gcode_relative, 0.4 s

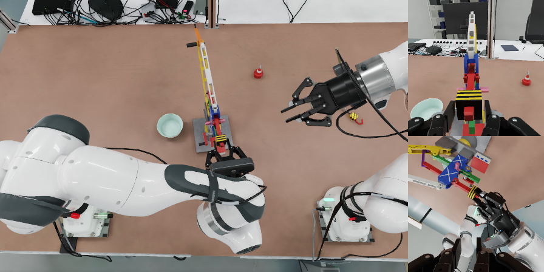R 177 -196 476, -14 77 -62, -80 -46 -39, 26. L 171 -26 270, 94 17 -31, 17 -98 -1, 44. Camera -124 9 1060, 38 3 -93, 2 -100 -3

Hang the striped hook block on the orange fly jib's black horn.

T1 G91 G1 X67.0 Y-53.4 Z-76.2 A-16.9 B-13.5 C13.1 S32.9
T2 G91 G1 X-11.4 Y-6.3 Z57.6 A-0.6 B2.0 C3.6 S44.2
